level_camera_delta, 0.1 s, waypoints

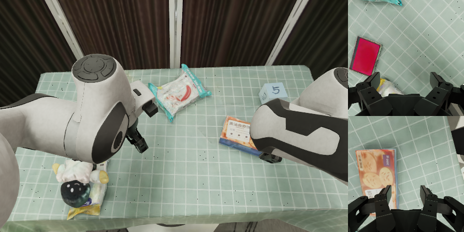R 273 621 236, -9 100 2, -38 -2 -93, 50. L -125 601 262, 1 100 6, 66 4 -75, 85. Camera 756, 0 88 48, 100 0 0

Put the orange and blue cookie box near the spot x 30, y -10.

R540510520502499499501 L590500530498540494499
